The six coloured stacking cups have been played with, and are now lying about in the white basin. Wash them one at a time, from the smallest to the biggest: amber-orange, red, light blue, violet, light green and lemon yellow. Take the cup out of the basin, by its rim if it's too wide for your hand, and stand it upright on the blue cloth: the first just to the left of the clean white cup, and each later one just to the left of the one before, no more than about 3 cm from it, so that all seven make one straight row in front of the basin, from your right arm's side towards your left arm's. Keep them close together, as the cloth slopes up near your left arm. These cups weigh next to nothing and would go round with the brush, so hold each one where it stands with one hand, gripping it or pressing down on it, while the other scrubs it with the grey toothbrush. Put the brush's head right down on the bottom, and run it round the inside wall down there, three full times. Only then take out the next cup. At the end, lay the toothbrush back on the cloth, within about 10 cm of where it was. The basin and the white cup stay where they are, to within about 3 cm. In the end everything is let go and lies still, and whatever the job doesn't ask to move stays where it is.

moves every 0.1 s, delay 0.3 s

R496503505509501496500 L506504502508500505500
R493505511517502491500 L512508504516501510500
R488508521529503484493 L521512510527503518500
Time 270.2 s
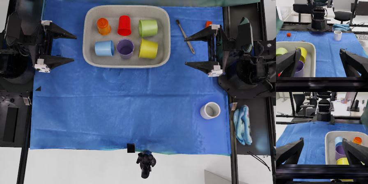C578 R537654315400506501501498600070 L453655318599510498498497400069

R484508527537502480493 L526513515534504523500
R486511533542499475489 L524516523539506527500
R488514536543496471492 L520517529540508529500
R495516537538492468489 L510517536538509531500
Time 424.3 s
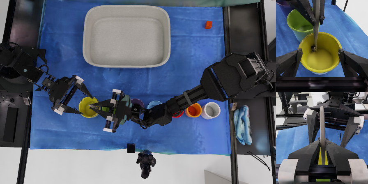C578 R458694277402506520520500598005 L453707281574552458451500413064

R468483531506501504496 L499501498
R490481536509501502496 L500500498
R506480543511502501496 L499500498
R522478540507504500496 L500500498
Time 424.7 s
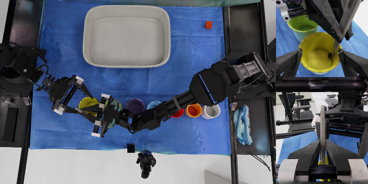C578 R447694274402502518519504598005 L453707281574552458451500413064

R532479526503505500496 L499501498
R527481500497503502496 L500501498
R518480481492502504496 L499501498
R508482484494501504496 L499501497
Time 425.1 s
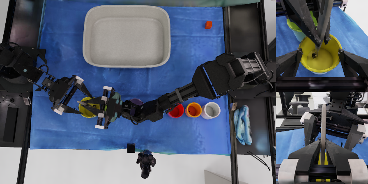C578 R452694282402505518518494598005 L453707281574552458451500413064

R503481491497500504496 L500500497
R500481498498500504496 L499501497
R499481501498501504496 L500501497
R499482501498501504496 L499501497
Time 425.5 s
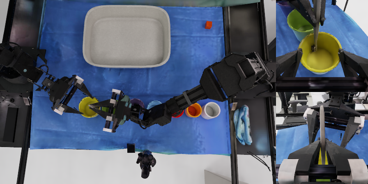C578 R458694278402506520520497598005 L453707281574552458452500413064

R499481501498501504496 L499501497
R498481500499500504496 L499501497
R498485502499501503496 L499501497
R498491504 L499500497
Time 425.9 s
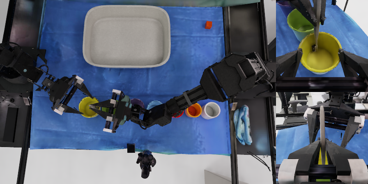C578 R458694278402506520520498598005 L453707281574552458452500413064

R498493504 L499501497
R498496503 L500500497
R498497502 L499501497
R498498502 L499501497
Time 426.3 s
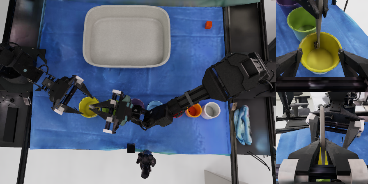C578 R459691277402505520520500598005 L453707281574552458452500413064

R498497502 L500500497
R499498501 L500500497
R499499502 L499501497
R499500502 L499501497
L499501497
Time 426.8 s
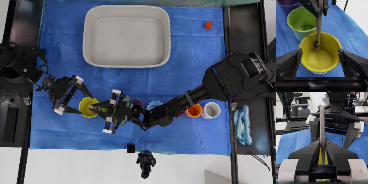C578 R458690277402504520520500598005 L453707281574552458452500413064

L500500497
L499500497
L499501497
L499501497
L499501497
R487502498501499501496 L500500497
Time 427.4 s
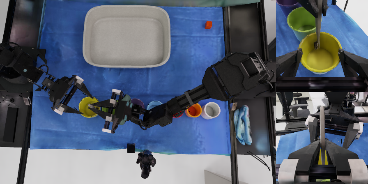C578 R458689278402504520520500598005 L453707281574552458452500413064

R474502497501499502496 L499501497
R477501502 L500500497
R486500509 L499501498
R494482508 L499501497
R497461504 L500500497
R504441505503499499496 L499496497
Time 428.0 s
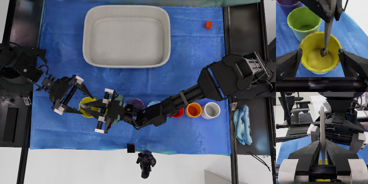C578 R452686278402501520520501598005 L453707281574552458452500413064

R509432511506498497496 L498492498
R526456531516494489496 L498478498
R541486549525491482496 L498465498
R548512560533488477496 L501446492500503496500
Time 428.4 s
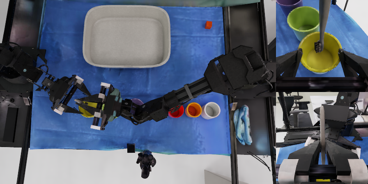C578 R451672280402502519519496598005 L453707281574553459452500412064

R550526561538485474496 L504434487499504494500
R552542552536483472496 L503437485499504494500
R553553543532483471496 L501444485499505494500
R557554540530482472496 L502460487499504495500
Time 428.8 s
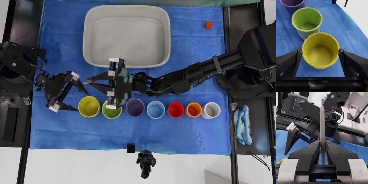C578 R464663296402517510503462592005 L450699283572557461452500412064

R560548540530480472496 L504472489498504495500
R563539544532477473496 L505479490497503495500
R565536546531476472496 L505481490497503495500
R566534545526477471496 L505480490497503495500
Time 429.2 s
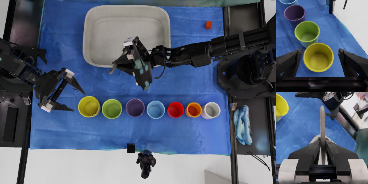C578 R483674313410545502468432566005 L450688281572557461451502413064

R566536545525478470496 L505480490497504495500
R567536542522478469496 L503486493498503496500
R570536540518479467496 L502492496499502498500
R572535536513480466496 L502494498
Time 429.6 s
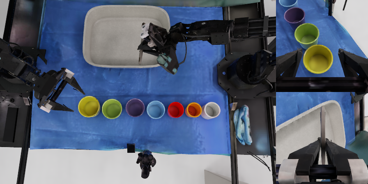C578 R505681330428569501433429520005 L450686280573556460451501413064

R574536534510480465496 L501497499
R576535529504481464496
R578534526501482463496
R566545521497486468496
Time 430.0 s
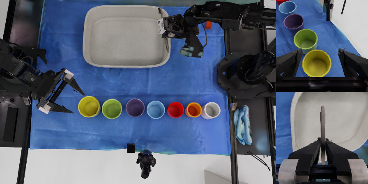C578 R529688345455589505412456483005 L451683279573553458449502414064

R554557515495489473496
R531571508494494482496
R515578502495498489496
R507567497496499493496
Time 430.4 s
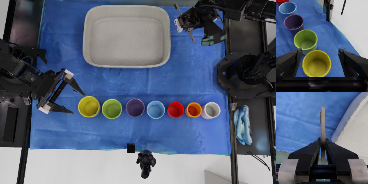C578 R552696356488599504408490462005 L451683279573553458449502414064

R508552494496500494496
R509537492495500495496
R511529491495500495496
R511521491495500495496
